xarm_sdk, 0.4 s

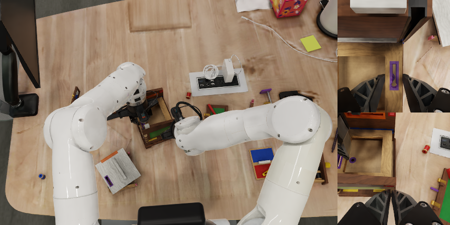R 420 -46 115, 47 15 -87, 30 -95 0, 0. L 465 85 92, -17 -4 -99, -31 95 1, 26. Camera 16 -1 1169, 40 -2 -91, -7 -100 -1
right.set_servo_cartesian([419.5, -45.5, 114.7, 179.8, -29.3, 17.8])
right.set_gripper_position(0)
left.set_servo_cartesian([465.4, 84.7, 91.8, 179.3, -9.8, -161.7])
left.set_gripper_position(277)

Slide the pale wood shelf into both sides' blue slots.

right.set_servo_cartesian([419.6, -43.2, 115.6, 179.9, -29.4, 17.9])
right.set_gripper_position(230)
left.set_servo_cartesian([466.3, 76.9, 91.5, 180.0, -9.9, -162.0])
left.set_gripper_position(0)
